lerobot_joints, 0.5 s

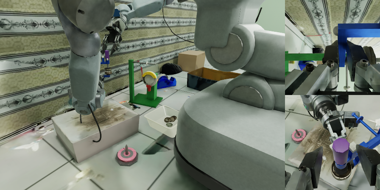R joints 17 83 -72 52 53 2 -65, 471 195 370, -35 68 -64, 89 45 -1, 45. L joints 36 -35 52 -65 -137 14 60, 484 226 251, 71 -71 0, 0 -1 100, 10. Camera -261 684 518, 64 -65 -40, -71 -70 0
{"right_j1.pos": 17.0, "right_j2.pos": 83.1, "right_j3.pos": -72.1, "right_j4.pos": 52.2, "right_j5.pos": 52.8, "right_j6.pos": 1.6, "right_j7.pos": -65.0, "right_grip.pos": 44, "left_j1.pos": 36.3, "left_j2.pos": -34.5, "left_j3.pos": 52.2, "left_j4.pos": -64.9, "left_j5.pos": -136.9, "left_j6.pos": 14.4, "left_j7.pos": 59.6, "left_grip.pos": 10}

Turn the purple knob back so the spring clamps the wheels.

{"right_j1.pos": 20.9, "right_j2.pos": 75.2, "right_j3.pos": -72.4, "right_j4.pos": 58.4, "right_j5.pos": 50.9, "right_j6.pos": 1.8, "right_j7.pos": -65.5, "right_grip.pos": 44, "left_j1.pos": 36.6, "left_j2.pos": -35.6, "left_j3.pos": 52.5, "left_j4.pos": -64.5, "left_j5.pos": -134.1, "left_j6.pos": 11.0, "left_j7.pos": 60.5, "left_grip.pos": 0}
